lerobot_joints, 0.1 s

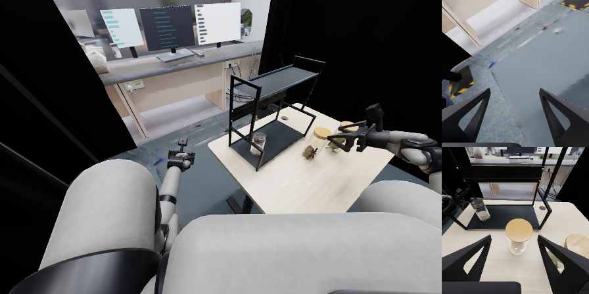R joints 26 44 55 -127 35 38 -64, 472 -382 181, 74 54 -40, 58 -81 0, 88. L joints 5 14 1 -97 -1 40 0, 598 286 -77, 75 15 -65, 0 -98 -22, 89. Torso joints 440. Base. Camera 62 60 536, 70 1 -71, -1 -100 -2
{"right_j1.pos": 26.2, "right_j2.pos": 44.2, "right_j3.pos": 55.4, "right_j4.pos": -127.4, "right_j5.pos": 35.5, "right_j6.pos": 38.3, "right_j7.pos": -63.7, "right_grip.pos": 98, "left_j1.pos": 4.7, "left_j2.pos": 13.5, "left_j3.pos": 0.8, "left_j4.pos": -96.5, "left_j5.pos": -0.9, "left_j6.pos": 39.9, "left_j7.pos": 0.0, "left_grip.pos": 99, "t1.pos": 440.0, "forward.pos": 0.0, "left.pos": 0.0, "turn_left.pos": 0.0}

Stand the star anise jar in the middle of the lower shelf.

{"right_j1.pos": 26.5, "right_j2.pos": 44.2, "right_j3.pos": 55.6, "right_j4.pos": -126.9, "right_j5.pos": 35.3, "right_j6.pos": 37.9, "right_j7.pos": -63.7, "right_grip.pos": 100, "left_j1.pos": 4.7, "left_j2.pos": 13.5, "left_j3.pos": 0.8, "left_j4.pos": -96.5, "left_j5.pos": -0.9, "left_j6.pos": 39.9, "left_j7.pos": 0.0, "left_grip.pos": 99, "t1.pos": 440.0, "forward.pos": 0.0, "left.pos": 0.0, "turn_left.pos": 0.0}
